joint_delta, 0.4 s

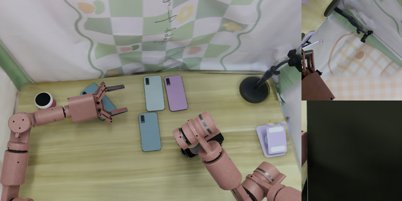R joints -56 112 71 -88 -26 124 89, 354 -190 29, 18 -34 -92, -88 -47 0, 72. L joints -104 -105 84 -96 -66 68 -63, 480 83 134, 30 -94 -16, 66 8 75, 81. Camera 144 -2 1015, 35 0 -94, 0 -100 0

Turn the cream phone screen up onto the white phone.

R500501501508500495502509 L500500500500500500500501
